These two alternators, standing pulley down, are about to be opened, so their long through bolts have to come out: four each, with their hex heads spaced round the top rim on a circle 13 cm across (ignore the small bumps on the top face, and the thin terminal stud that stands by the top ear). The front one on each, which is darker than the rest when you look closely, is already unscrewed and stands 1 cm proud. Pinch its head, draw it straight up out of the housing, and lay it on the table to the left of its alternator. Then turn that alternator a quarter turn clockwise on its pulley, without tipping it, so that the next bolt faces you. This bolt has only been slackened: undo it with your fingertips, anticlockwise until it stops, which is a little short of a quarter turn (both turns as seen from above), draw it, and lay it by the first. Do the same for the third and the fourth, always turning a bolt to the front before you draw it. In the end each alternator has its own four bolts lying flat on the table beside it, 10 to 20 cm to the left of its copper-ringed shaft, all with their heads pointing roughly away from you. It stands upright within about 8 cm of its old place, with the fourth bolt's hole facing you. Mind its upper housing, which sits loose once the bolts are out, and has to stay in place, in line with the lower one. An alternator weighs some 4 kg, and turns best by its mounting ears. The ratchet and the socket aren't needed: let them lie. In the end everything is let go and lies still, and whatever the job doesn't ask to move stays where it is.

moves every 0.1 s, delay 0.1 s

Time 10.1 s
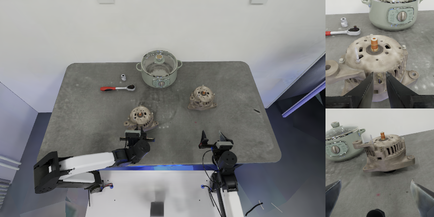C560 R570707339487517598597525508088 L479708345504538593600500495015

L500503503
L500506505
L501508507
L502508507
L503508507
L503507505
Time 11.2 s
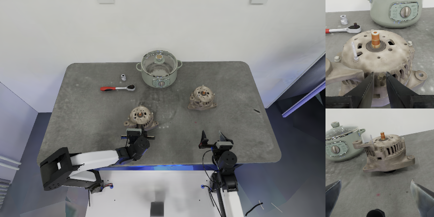C560 R570707339487517598597525508088 L479715350503538593600501496015

L502501500
L502500500
L502501500
L502501499
L502501499
L502500499
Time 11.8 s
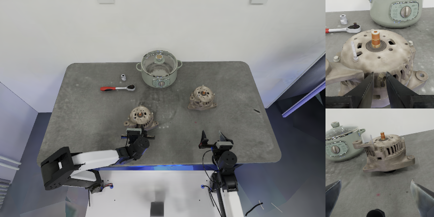C560 R570707339487517598597525508088 L479715350503537593600501496015

L502500499
L502501499
L502501499
L502501499
L502501499
L502501499
L503500499
L503500499
L502500500499501500484
L501500500499500500484
L501499500500500499492
L500499500500500499492
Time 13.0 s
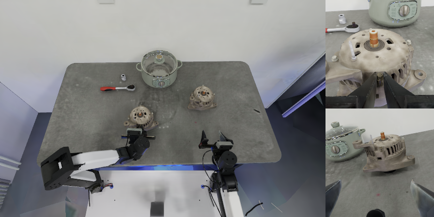C560 R570707339487517598597525508088 L479715350504538592600501495009

L500499500500500499492
L501498500
L501497500
L501494500
L501491500
